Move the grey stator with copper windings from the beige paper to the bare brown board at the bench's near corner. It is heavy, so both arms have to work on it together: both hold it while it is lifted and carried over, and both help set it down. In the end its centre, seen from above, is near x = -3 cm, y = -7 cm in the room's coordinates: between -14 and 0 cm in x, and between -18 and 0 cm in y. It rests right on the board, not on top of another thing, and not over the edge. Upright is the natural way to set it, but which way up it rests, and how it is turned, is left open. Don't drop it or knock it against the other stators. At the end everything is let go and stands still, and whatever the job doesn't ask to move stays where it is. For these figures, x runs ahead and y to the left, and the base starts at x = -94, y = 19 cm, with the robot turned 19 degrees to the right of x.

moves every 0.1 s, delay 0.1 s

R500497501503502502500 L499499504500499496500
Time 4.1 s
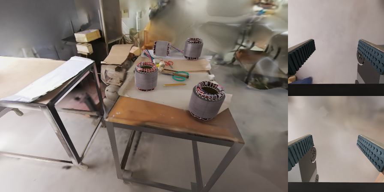C536 R614715243505598521600495497077e618615165 L391727230498597524600503498076e386612158 E500537

R500493503507504505500 L497497508501497491500
R502487504510506507500e519487482 L496492513501496488500
R505482505511508508500e522483479 L497488515500495485500
R506481504510507510500 L497487517499495484500
R504480505509507512500 L496487517499495485500
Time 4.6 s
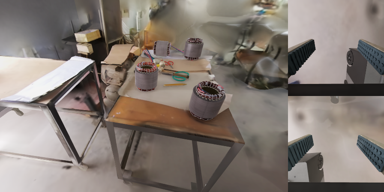C536 R615708246496593538599510487077e625609158 L391724236518595525598480506076e369609164 E500537

R506478506508507512500 L496485518498494486500
R507476508507506513500e533481492 L496482517496494486500
R507474509506505514500e542477498 L495479518496493486500
R508472509505505514500 L493477518495492487500
R513469509503506515500 L494474518494492488500
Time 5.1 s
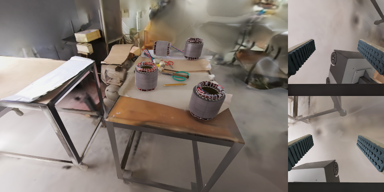C536 R617694250478582552590538478077e641598153 L390713246542588523586453522076e344599181 E500537

R515467511501506516500 L494472519494491489500
R516467506498505514500 L492469519493490490500
R516467501495506513500 L491466519493490490500
R515468501493507513500 L490466513493490490500
R515469501491506512500 L489467507492490491500
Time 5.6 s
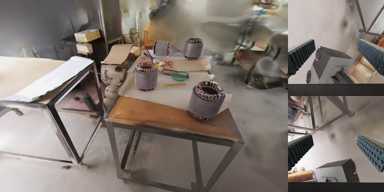C536 R625676254462574555571562466077e666579160 L387696255556580521567441544076e331586193 E500537

R515468501490506511500 L491467505492490491500
R515468501490507510500 L492466505492489490500
R512462504491508512500 L492464505491489491500
R511462504491507512500e499493487 L492463505491489491500
R510461503490507511500e500490491 L492462506492489491500
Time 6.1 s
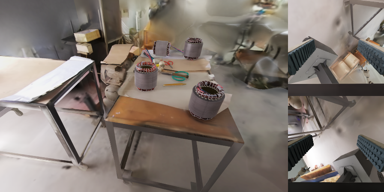C536 R631657254451574546549567445077e678558169 L383676258566572521544440567076e328578192 E500537

R509459504490508510500 L492461507491489492500
R508460504489508509500 L494460507489490492500
R507459504488508508500 L494458508489491493500
R504460506486507506500 L495457511487492495500
R501461507485507505500e506471517 L498457513485493496500
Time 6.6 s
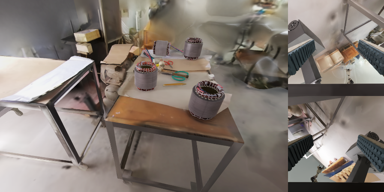C537 R635635256444573538526559424077e681545172 L380652262573566520520451585076e326570191 E500537

R496462509485506502500e504469521 L503458516485495499500
R492463513485505500500 L507459519484497502500
R482466517485504498500 L514461522485498504500
R473469521484504496500 L520463523485499506500
R465474521486502496500 L527466523487500507500
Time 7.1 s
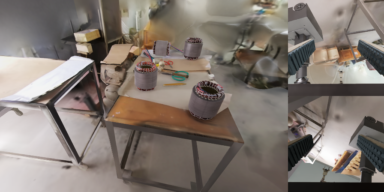C537 R629614263445581521515534407077e681522191 L385629272570571505513480597076e323555208 E500537

R459477522489501496500 L533469524489500508500
R456480520491501497500 L537472522490500508500
R454482519493501498500 L539474520493499508500
R453483517495501498500 L541475518496499507500
R452483516496501498500 L543476517497499506500
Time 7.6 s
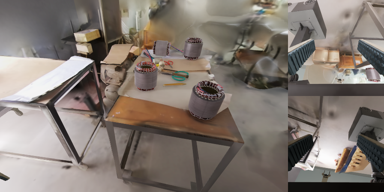C537 R606602275450586507512515402077e666500220 L405613284560580492512501599076e334528235 E500537

R452483516496502499500 L544477515498498506500
R451484517497502500500 L545477513500498505500
R451484516497502500500 L546477511501499504500e530480518
R452484515497502500500e472496525 L546478511502498503500e529484516
R451484516497502501500e474500525 L546478510501497501500
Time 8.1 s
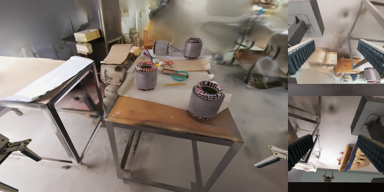C537 R579593285451587504507508401077e647491236 L431599291553585494507503600076e352512249 E500537

R450483515497502501500 L546477510501498501500
R450483514497502501500 L547477510502498501500
R450483515497502502500 L547476510e528497514
R451483515497502502500e471506521 L546476509501498499500e525504515
R451483514497503502500e471507520 L547477508500497498500
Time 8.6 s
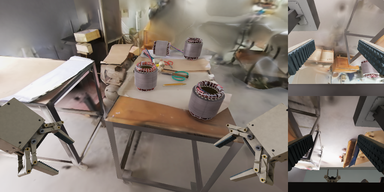C536 R552583295449586501502502400077e631490248 L457586297552585498503500600076e369504256 E500537

R462488509498502502500 L534483505
R476493504498501501500 L522489502500500499500
R489497501 L511495502e501509506
R497500500 L502500501e495510505
hold
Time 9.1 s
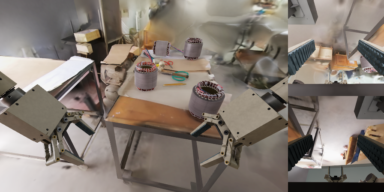C536 R538578299447585500498499400077e621492254 L470579299553584499501500600076e379504260 E500537

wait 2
B505502499
B509503498
B514505497
B517507497
B518507496
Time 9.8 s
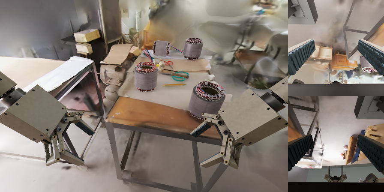C536 R537578299447585500499499400077e621492254 L470579299554584499501500600076e379505260 E500537

B519508496
B519507496
B519508496
B519508496
B518508496
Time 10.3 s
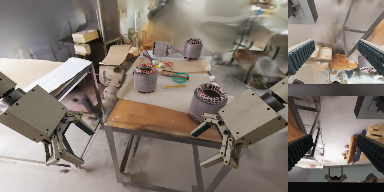C536 R537578299447585500499499400077e621492254 L470579299554584499501500600076e379505260 E500537

B518508496
B518507496
B519507496
B519507496
B519507496
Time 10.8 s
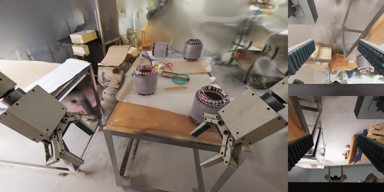C536 R537578299447585500499499400077e621492254 L470579299554584499501500600076e379505260 E500537

B519508496
B518508496
B518508496
B518508496
B518507496
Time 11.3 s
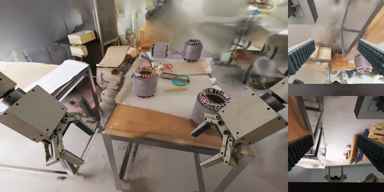C536 R537578299447585500499499400077e621492254 L470579299554584499501500600076e379505260 E500537

B519507496
B519507496
B519508496
B519508496
B518508496
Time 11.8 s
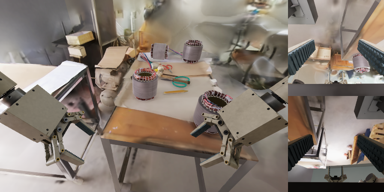C536 R537578299447585500499499400077e621492254 L470579299554584499501500600076e379505260 E500537

B518508496
B518507496
B518507496
B519507496
B519508496
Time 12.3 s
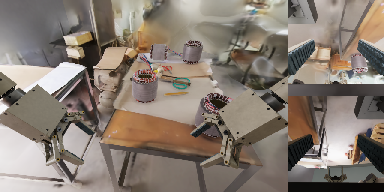C536 R537578299447585500499499400077e621492254 L470579299554584499501500600076e379505260 E500537

B519508496
B519508495
B518508496
B518508496
B518507496
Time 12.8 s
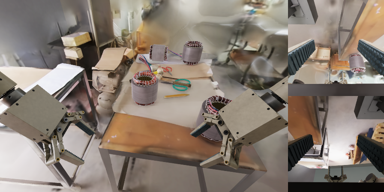C536 R537578299447585500499499400077e621492254 L470579299554584499501500600076e379505260 E500537

B518507496
B519507496
B519508496
B519508496
B519508496
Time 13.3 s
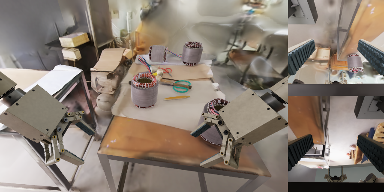C536 R537578299447585500499499400077e621492254 L470579299554584499501500600076e379505260 E500537

B518508496
B518507496
B518507496
B518507496
B519508496
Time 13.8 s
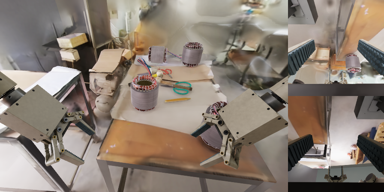C536 R537578299447585500499499400077e621492254 L470579299554584499501500600076e379505260 E500537

B519508495
B519508496
B519508496
B518508496
B518508496
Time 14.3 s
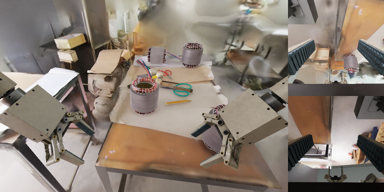C536 R537578299447585500499499400077e621492254 L470579299554584499501500600076e379505260 E500537

B518507496
B518507496
B519507496
B519508496
B519508496
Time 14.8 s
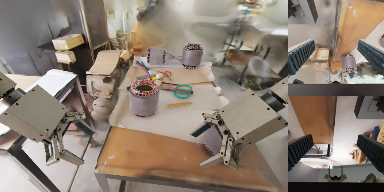C536 R537578299447585500499499400077e621492254 L470579299554584499501500600076e379505260 E500537

B518508496
B518508496
B518507496
B518507496
B519507496
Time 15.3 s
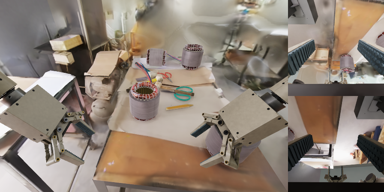C536 R537578299447585500499499400077e621492254 L470579299554584499501500600076e379505260 E500537

B519508496
B519508496
B518508495
B518508496
B518508496
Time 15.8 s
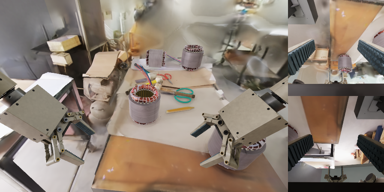C536 R537578299447585500499499400077e621492254 L470579299554584499501500600076e379505260 E500537

B518508496
B519508496
B519507496
B519507496
B518507496
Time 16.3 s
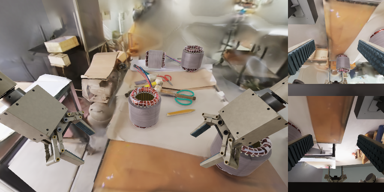C536 R537578299447585500499499400077e621492254 L470579299554584499501500600076e379505260 E500537

B518508496
B518508496
B518508496
B518508495
B518508496
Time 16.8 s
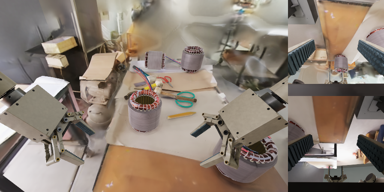C536 R537578299447585500499499400077e621492254 L470579299554584499501500600076e379505260 E500537

B518508496
B519507496
B519507496
B519507496
B519508496
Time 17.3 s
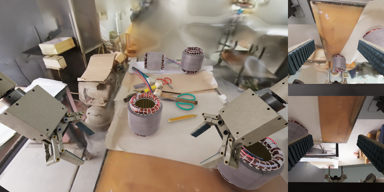C536 R537578299447585500499499400077e621492254 L470579299554584499501500600076e379505260 E500537

B518508496
B518508496
B518508496
B518508495
B518508496
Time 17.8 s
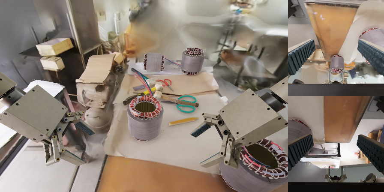C536 R537578299447585500499499400077e621492254 L470579299554584499501500600076e379505260 E500537

B518508496
B519507496
B519507496
B519507496
B518508496
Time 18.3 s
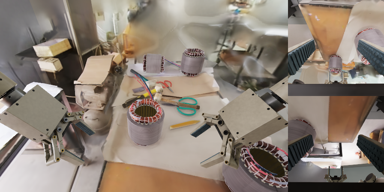C536 R537578299447585500499499400077e621492254 L470579299554584499501500600076e379505260 E500537

B518508496
B518508496
B518508496
B519508496
B519508496
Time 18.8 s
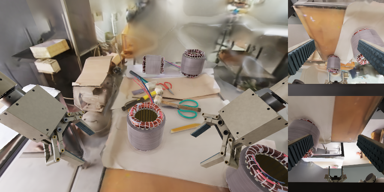C536 R537578299447585500499499400077e621492254 L470579299554584499501500600076e379505260 E500537

B519508496
B518508496
B518507496
B518507495
B518507495
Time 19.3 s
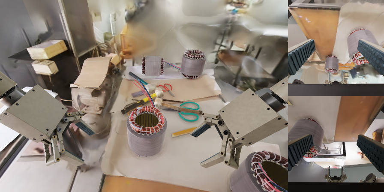C536 R537578299447585500499499400077e621492254 L470579299554584499501500600076e379505260 E500537

B518508496
B518508496
B518508496
B519508496
B519508496
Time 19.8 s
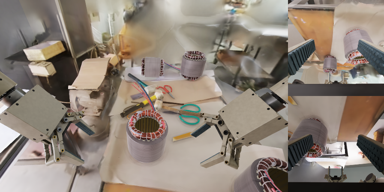C536 R537578299447585500499499400077e621492254 L470579299554584499501500600076e379505260 E500537

B519508496
B514506497
B509504498
B504503499
hold
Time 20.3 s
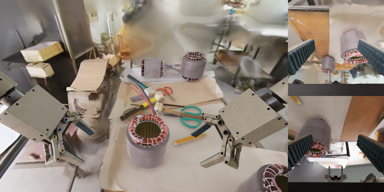C536 R537578299447585500499499400077e621492254 L470579299554584499501500600076e379505260 E500537

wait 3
B505500499
B509499499
B513499500
B516498500
B512498499
B509498500
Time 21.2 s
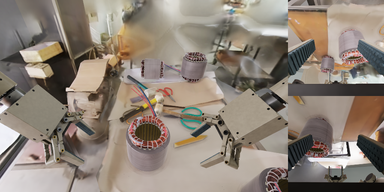C536 R537578299447585500499499400077e621492253 L470579299554584499501500600076e379505260 E500537

hold
hold
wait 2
R500510499 L503510499
R501520499 L505519499
R501529500 L507529500
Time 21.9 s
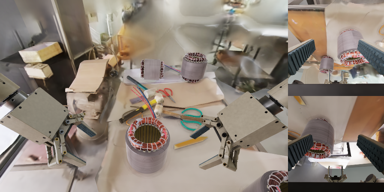C536 R537581298447585500498499400077e621493255 L471582299554584499501500600076e379506261 E500537

R500535501 L510536501e504520513
R499537504 L511536503e506522514
R498536506 L512536505
R497535510 L512535510
R496534513 L512534513
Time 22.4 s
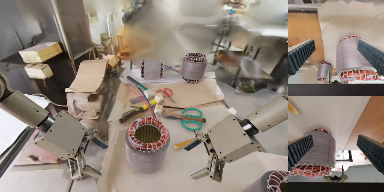C536 R537600301447585500498499400077e619502262 L477600301554584499501500600076e384516267 E500537

R494531518 L513531517
R492529522 L513529521
R490525524 L513525526
R490521527 L513520529
R492513522 L510514521
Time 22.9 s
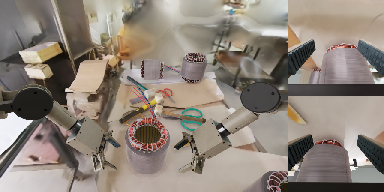C536 R533615314447585500498499400077e612517270 L484616314554584499501500600076e395530273 E500537

R494507514 L507508513
R497503506 L504503507
L501500502
hold
hold
